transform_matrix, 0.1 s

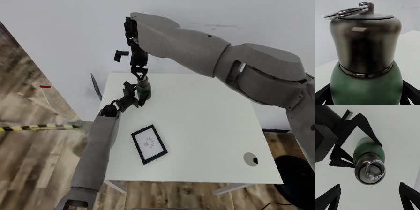R 694 135 180, 1 0 -100, 100 -3 1, 77. L 693 134 58, 73 -68 -5, -68 -73 0, 75. Camera 162 62 681, 57 0 -82, 0 -100 0
right matrix: 0.028 1.000 0.014 0.694 1.000 -0.028 0.003 0.135 0.003 0.014 -1.000 0.180; gripper: 0.077
left matrix: 0.035 -0.681 0.732 0.693 -0.035 -0.733 -0.680 0.134 0.999 -0.002 -0.050 0.058; gripper: 0.075

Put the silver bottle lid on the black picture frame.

right matrix: 0.034 0.999 0.007 0.695 0.999 -0.034 0.005 0.131 0.005 0.007 -1.000 0.153; gripper: 0.078
left matrix: 0.035 -0.680 0.732 0.693 -0.035 -0.733 -0.680 0.135 0.999 -0.001 -0.049 0.058; gripper: 0.034
